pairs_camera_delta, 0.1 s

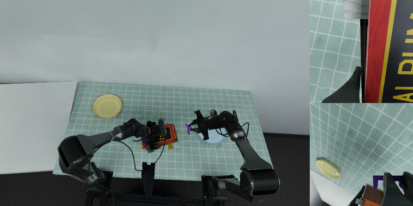R 188 124 920, -52 26 82, 29 95 -12, 16. L 12 183 938, 41 36 84, 13 89 -44, 87. Camera 1025, 3 -53 -85

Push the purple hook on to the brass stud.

R: position x=-11 y=-3 z=-15 rotation rx=+0.1 ry=+0.3 rz=-0.6 grip=-15 | L: position x=+7 y=+6 z=-3 rotation rx=+1.9 ry=+2.0 rz=-1.8 grip=-13
